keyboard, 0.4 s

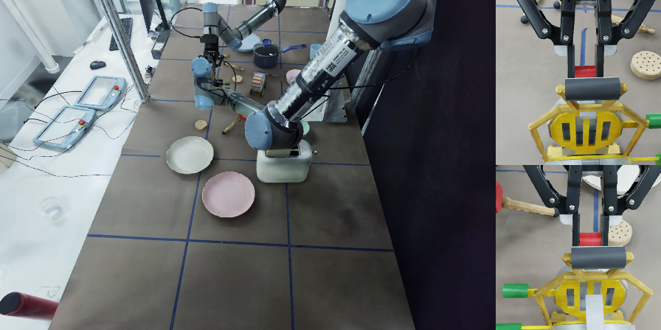R -183 855 1197, 0 78 -62, -100 0 0, 23. L -180 857 1085, 1 79 61, 100 0 -1, 23. Camera 1008, 1 82 57, 100 -1 0

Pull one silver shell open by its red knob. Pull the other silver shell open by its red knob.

R> f12 w15 x23 L> f11 s14 x23
